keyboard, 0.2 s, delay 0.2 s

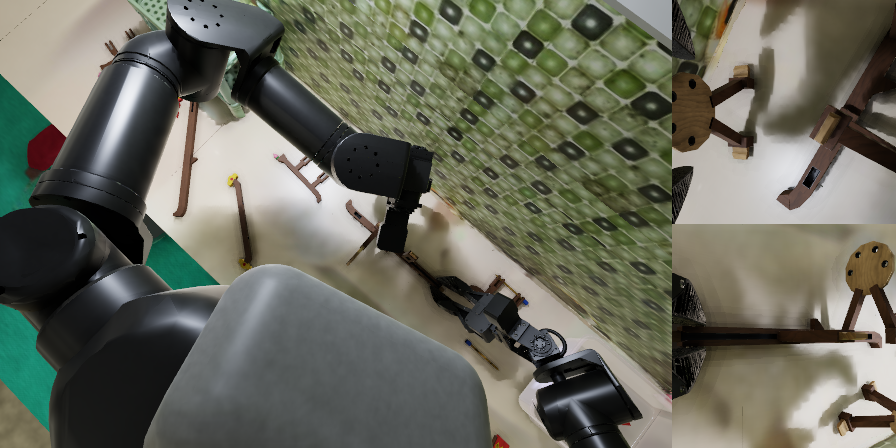R 235 838 -13, -53 71 47, 67 1 74, 16. L 128 767 219, 5 97 25, -98 -1 21, 82. Camera 851, 0 99 15, 100 0 0

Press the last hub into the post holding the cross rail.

R> x16 L> a1 r4 s1 z3
